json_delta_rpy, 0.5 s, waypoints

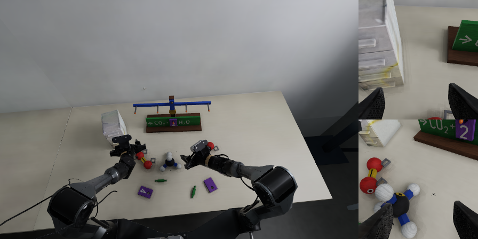R 294 -78 121, 57 62 -54, 59 -76 -25, 65. L 371 208 136, 80 12 -59, 14 -99 -2, 68. Camera -87 -25 983, 56 -3 -83, -9 -100 -3

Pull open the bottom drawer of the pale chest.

{"right": {"position": {"x": -10.2, "y": 40.2, "z": -40.4}, "rotation": {"roll": 2.8, "pitch": 6.7, "yaw": 6.5}, "grip": 0.64}, "left": {"position": {"x": -42.9, "y": 50.4, "z": -23.9}, "rotation": {"roll": -0.7, "pitch": 4.0, "yaw": 3.5}}}
